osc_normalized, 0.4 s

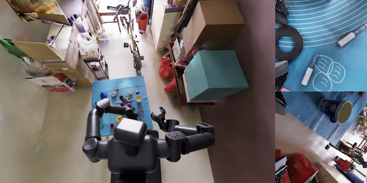R 325 -221 134, 82 17 -54, 47 -75 47, 82. L 224 13 0, 1 -1 -100, -75 -66 0, 73. Camera 74 -34 1341, 35 0 -94, -2 -100 -1

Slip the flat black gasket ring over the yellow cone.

[0.000, 0.000, 0.000, 0.000, 0.000, 0.000, -1.00, -0.007, 0.002, 0.036, 0.000, 0.000, 0.000, 0.22]
